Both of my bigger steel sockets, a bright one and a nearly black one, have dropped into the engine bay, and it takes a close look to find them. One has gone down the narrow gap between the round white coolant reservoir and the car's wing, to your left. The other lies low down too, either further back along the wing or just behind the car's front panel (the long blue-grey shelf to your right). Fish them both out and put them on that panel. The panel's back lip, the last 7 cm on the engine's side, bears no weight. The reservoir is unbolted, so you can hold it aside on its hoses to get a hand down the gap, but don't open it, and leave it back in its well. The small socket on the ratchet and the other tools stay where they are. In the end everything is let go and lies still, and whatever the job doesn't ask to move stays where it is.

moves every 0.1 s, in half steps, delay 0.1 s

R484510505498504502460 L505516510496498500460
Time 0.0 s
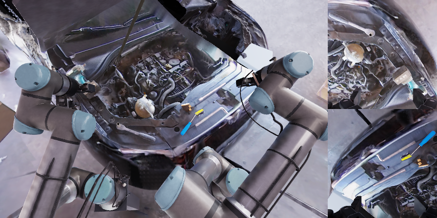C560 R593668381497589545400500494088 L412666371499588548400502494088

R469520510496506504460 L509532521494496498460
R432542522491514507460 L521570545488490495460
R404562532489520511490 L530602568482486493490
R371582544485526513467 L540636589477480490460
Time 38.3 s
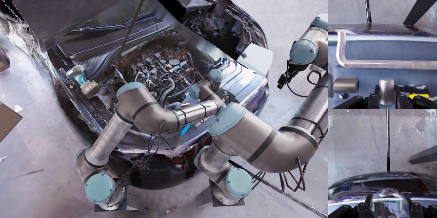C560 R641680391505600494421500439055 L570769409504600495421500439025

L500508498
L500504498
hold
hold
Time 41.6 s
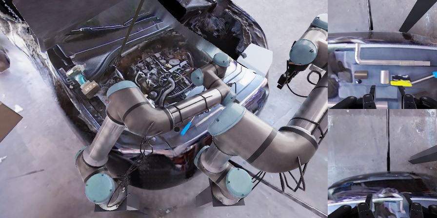C560 R641680391505600494421500439055 L570740409504600495421500439040

hold
hold
hold
hold
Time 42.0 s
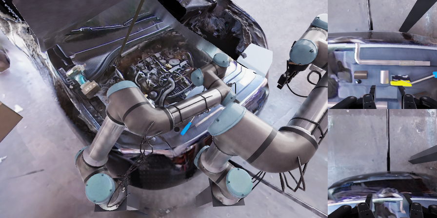C560 R641680391505600494421500439055 L570740409504600495421500439040

hold
hold
hold
hold
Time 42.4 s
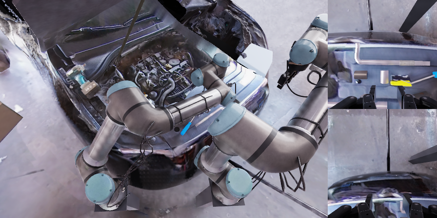C560 R641680391505600494421500439055 L570740409504600495421500439040

done
